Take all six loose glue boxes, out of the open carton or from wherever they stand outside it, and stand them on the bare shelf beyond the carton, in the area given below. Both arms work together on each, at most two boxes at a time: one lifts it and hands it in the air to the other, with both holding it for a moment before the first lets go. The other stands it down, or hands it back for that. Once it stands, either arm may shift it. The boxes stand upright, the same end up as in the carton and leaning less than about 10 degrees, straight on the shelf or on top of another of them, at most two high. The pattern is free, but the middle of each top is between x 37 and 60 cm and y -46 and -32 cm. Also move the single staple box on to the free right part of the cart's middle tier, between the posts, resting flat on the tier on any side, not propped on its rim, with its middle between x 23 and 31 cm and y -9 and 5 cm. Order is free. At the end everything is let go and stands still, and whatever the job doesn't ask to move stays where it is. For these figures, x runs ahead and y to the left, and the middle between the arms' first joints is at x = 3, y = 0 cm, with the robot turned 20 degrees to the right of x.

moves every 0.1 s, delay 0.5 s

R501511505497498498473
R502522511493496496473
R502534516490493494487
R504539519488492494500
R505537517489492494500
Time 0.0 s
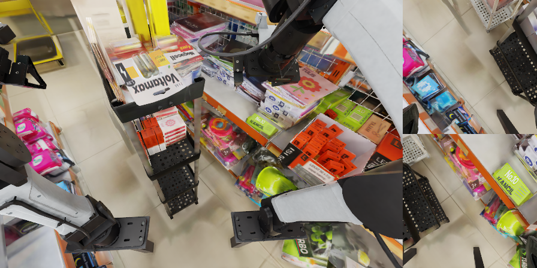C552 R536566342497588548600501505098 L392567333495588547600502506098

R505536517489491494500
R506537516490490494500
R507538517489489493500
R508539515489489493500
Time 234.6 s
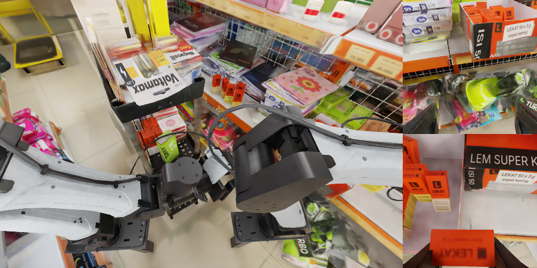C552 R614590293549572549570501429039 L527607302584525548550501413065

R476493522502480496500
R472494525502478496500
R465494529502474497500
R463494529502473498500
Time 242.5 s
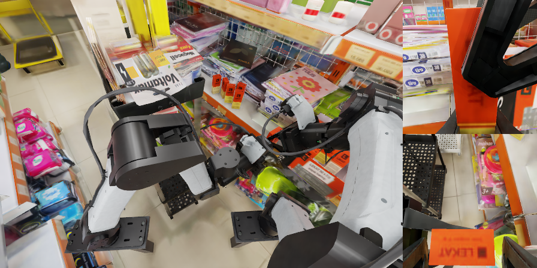C552 R555594321463574556583500556060 L557607323584492554554501416020

L500497500
L500498500
L500497500
L500497500
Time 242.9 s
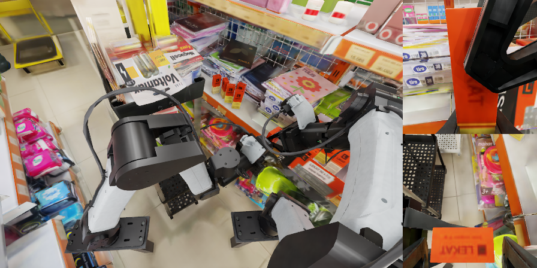C552 R555594321463574556583500556060 L557607323583492555555501416020

L500497500
L500497500
L500497500
L500497500
L500497500
L500497500
L500497500
L500497500
L500497500
L500497500
L500497500
L500497500
L500497500
L500497500
R500500500500500500495 L500498500
R500499500500500500495 L500500500
R500499500500500500490
R500500500500500500490
R500500500500500500490
R500501500500500500490
R500500500500500500490
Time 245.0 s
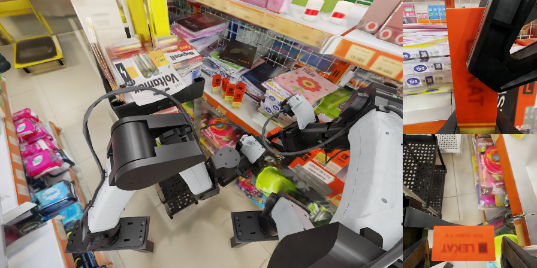C552 R555594321463574556583500556057 L557607323583492555555501417020

R500501500500500500490
R500501499500500500490
R500501499500500500495
R499501499500500500495
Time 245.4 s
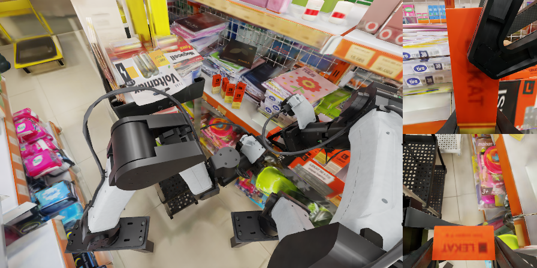C552 R555594321463574556583500556042 L557607323583492555555501417020

R499501499500500500495
R499501499500500500505
hold
hold
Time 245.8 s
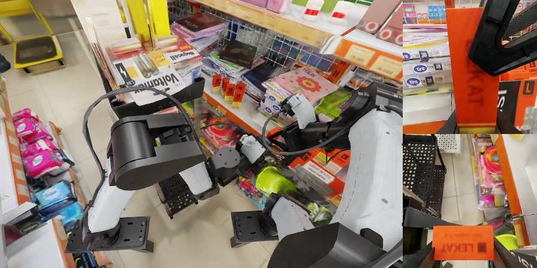C552 R555593321463574556583500556038 L557607323583492555555501417020

hold
L500502500
L500502500
L500503500
L500502500
L500503500
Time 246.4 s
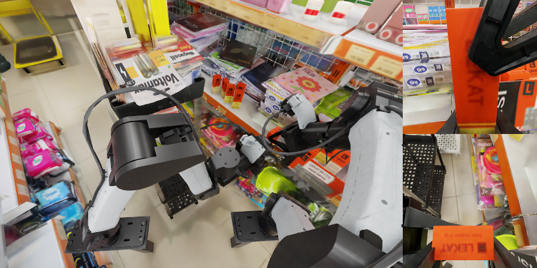C552 R555593321463574556583499556038 L557607323583492555555501417020

L500503500
L500502500
L500503500
L500503500
L500503500
L500503500
L500503500499500501540
L500503500499500501540
L501504500499500502526
L501504500499500502506
L501503500
L500504500
L500504500
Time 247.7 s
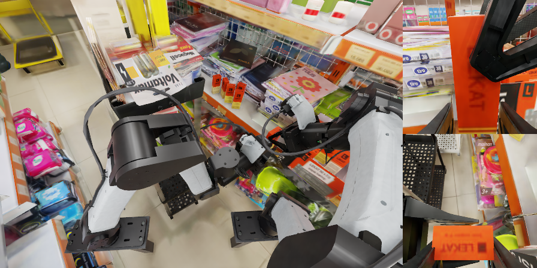C552 R555594321463574556583499556038 L557606323583491555555501417049

L500504500
R506501510499501500500 L489504490498501506500
R512503519 L477505481496502509500
R512503519 L475500479496502507500
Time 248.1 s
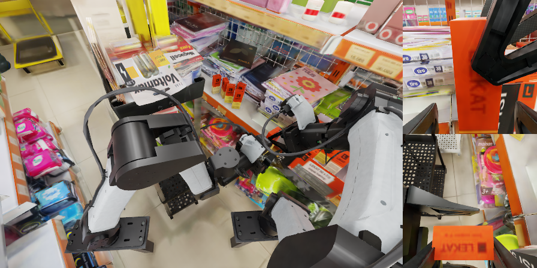C552 R555594321463574556583500556038 L557606323583491555555500417065

R506507524497505500500 L472494475496502506500
R502508531497507499500 L469499472494503509500
R499511529494509501500 L468501470494503509500
R497518528490513503500 L469497469495504507500
R497521532490515503500 L468500469495503508500
R496522534490517503500 L467503468494503509500
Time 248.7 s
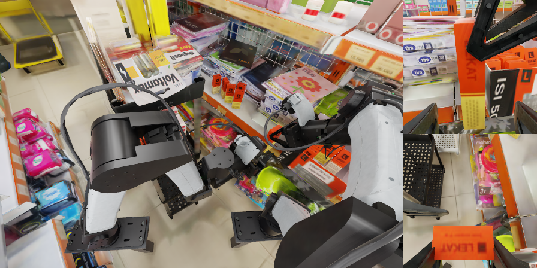C552 R558596326463575555583500556038 L551608321583499555555501417065

R492519533491519503500 L467501468495503509500
R487516533492521503500 L466502470495503509500
R488513527493520502500 L470502475496502507500
R488511527495524501500 L481503483498501503500
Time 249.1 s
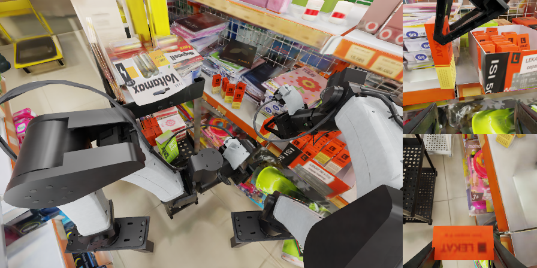C552 R556599337466576556585499553038 L541607314584511553553501415065

R487507531499526500500 L490506490
R492504524499523500500 L493512493499500504500
R504505528499523499500 L493511493499500504500
R513502537502522498500 L493511493499500504500
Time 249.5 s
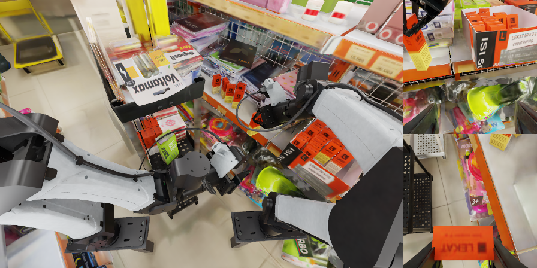C552 R551604349471579555590503543038 L531606305584523549550501414065

R514499548505520498500 L494509493499500503500
R516494551507519497500 L494508493
R516492551507517497500 L494508493
R517493550506516497500 L494509493
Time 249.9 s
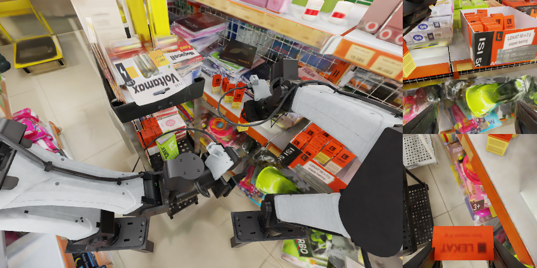C552 R544608357480580557596505527038 L529605304584523549550500413065

R517495549506515497500 L494508493
R517497546507514497500 L494509493500501503500
R515495536506512498500 L494509493500501503500
R513496528505510498500 L494509493500501503500
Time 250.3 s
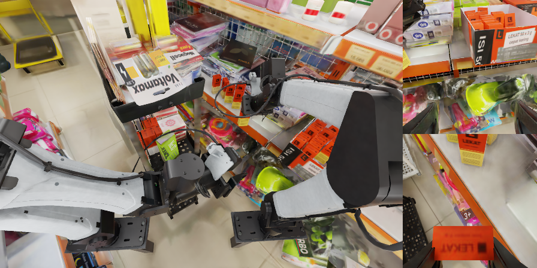C552 R547612369492580560599503511038 L529605304584524549550500414065

R511496526506508498500 L494509493500501503500
R509494522506507498500 L494509493500501503500
R507498517504506498500 L495507495
R507498516504505499500 L497504497
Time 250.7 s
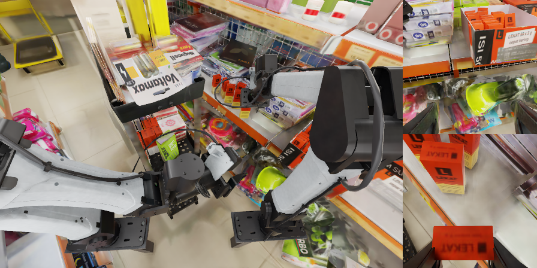C552 R551615382500578562600500499038 L529605304584523549550500414065

R506499515504505499500 L498502499
R505497513504504499500 L499502499
R505498511503503499500 L499502499
R505501509503503499500 L499502499
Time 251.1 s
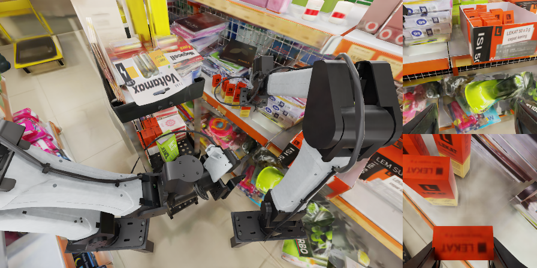C552 R552618386504577563600499494038 L528607302584525548550500413065

R505504508502503499500 L499502499
R505507506501503499500 L499502500
R505508504501503499500 L499502500
R505508503500503499500 L499502499
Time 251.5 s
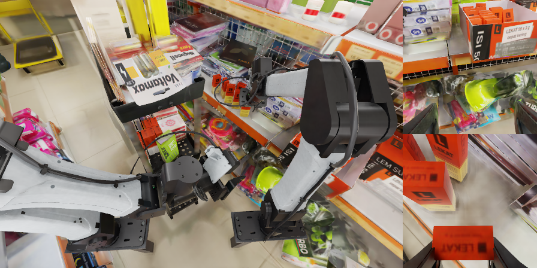C552 R553619388505576564600499493038 L528607302584525548550500413065

R505508501499503499500 L499502499
R505508500499503499500 L499502500
R505508500499503499500 L499502500
R505508500499503499500 L499502500
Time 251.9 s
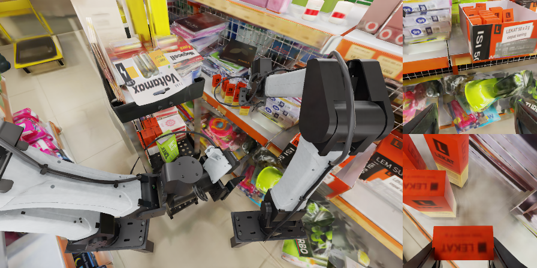C552 R553619390505575566600499493038 L528607302584525548550500413065

R505508500499503499500 L499502500
R505508500499503499500 L499502500
R505508499498503499500 L499502499
R504508499498503499500
R504508499498503499500
R504508499498502499500
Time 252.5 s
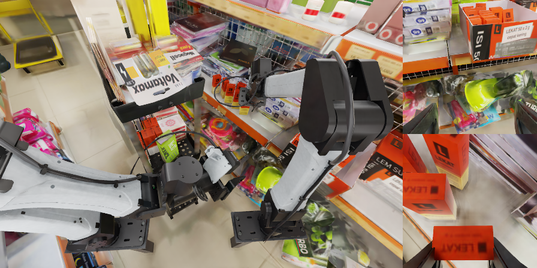C552 R553619391505574567600499493038 L528607302584525548550500413065

R504508499498502498500
R504508499498502498500
R504508499498502498500
R504508499498502498500
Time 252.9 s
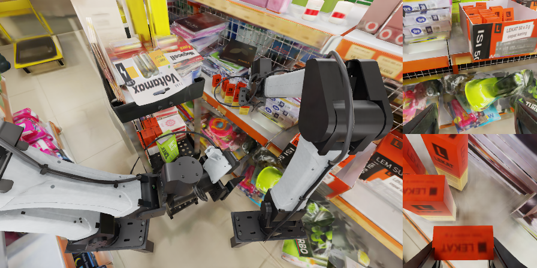C552 R553619391506574567600500492038 L528607302584525548550500413065

R504508499498502498500
R504508499498502499500
R504507499
R503507499
R503507499
R501503499499500499525
R499499500500500500525
R498495500501499501513
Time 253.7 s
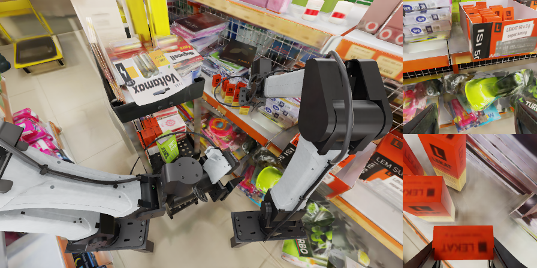C552 R553619391506574567600499491038 L527607302584526548550500413065

R498490501
R498481494502498501500
R497472487502497501500
R497459473503494502500
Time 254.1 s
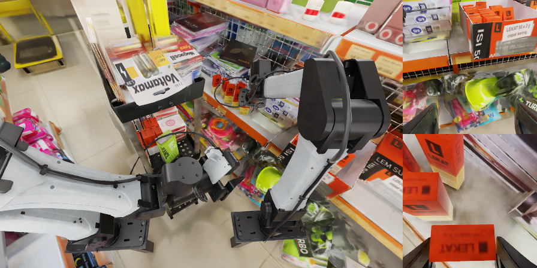C552 R554621391507575566600498490055 L527607302584526548550500413065

R497445465506491502500
R497445462506489503500
R496453464506488503500
R495463466504488503500
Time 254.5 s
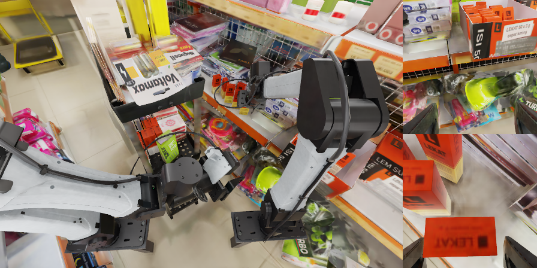C552 R554623389508577563600498490062 L527607302584526548550501413065

R493468464503486503500
R493468464504485503500
R492467464505484503500
R486470466505480505500
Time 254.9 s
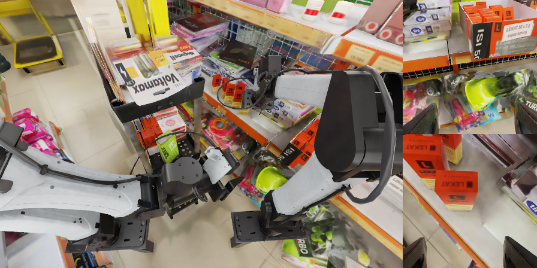C552 R554612376504578563600498495062 L527607302584526548550501413065

R481474467505476506500
R475485492507477507500
R472493516510480508500
R473499525509485508500
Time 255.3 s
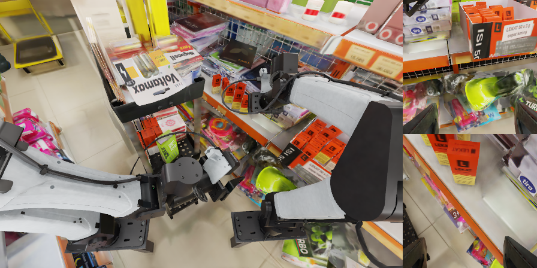C552 R555606363497580560600500504062 L527607302584526548550501413065

R477503528509492506500
R481499530512497505500
R484497528511500505500
R490497515506501504500
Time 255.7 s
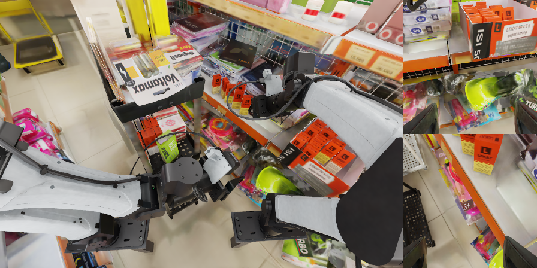C552 R551601357484578561598504521062 L527607302584526548550501413065

R495494512507505503500
R498489514510507502500
R500489515510509502500
R500493508506507502500
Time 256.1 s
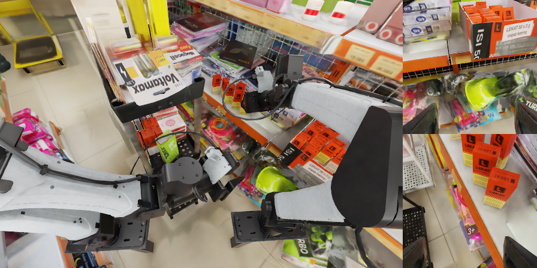C552 R547604369477569568596505528062 L527607302584526548550501413065

R503490507508509501500
R505484509512512500500
R506482507512513499500
R508483503510513499500
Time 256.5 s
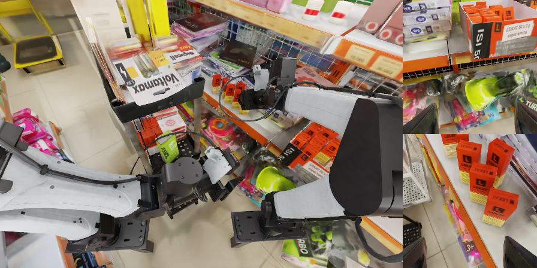C552 R546604374480562575597504523062 L527607302584526548550501413065

R506484501507509500500
R504484500506505501500
R500483500505502501500
R498484499505500501500
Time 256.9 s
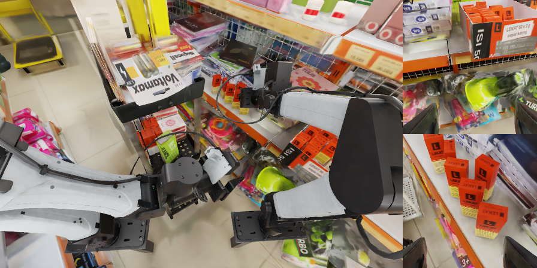C552 R547603378488555582599501514062 L527607302584526548550501413065

R497483499505500502500
R496484499505499502500
R496483499505499502500
R496483499505499502500
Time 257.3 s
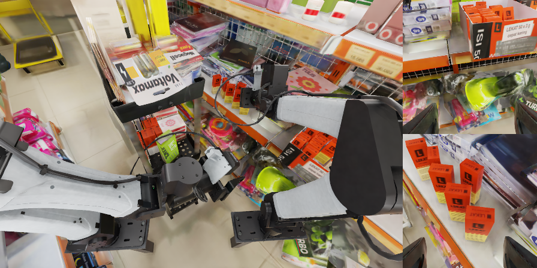C552 R549603378497553585600499505062 L527607302584526548550501413065

R496483499505499501500
R495483500505499501500
R495483500505499501500
R495483499505498502500
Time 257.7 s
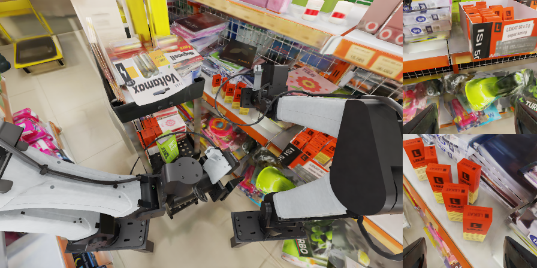C552 R550603378498553585600498503062 L527607302584526548550501413065

R496483500505498502500
R496483499505498502500
R496483499505498502500
R496483499505498502500
R496483499505498502500
R496483500505498502500
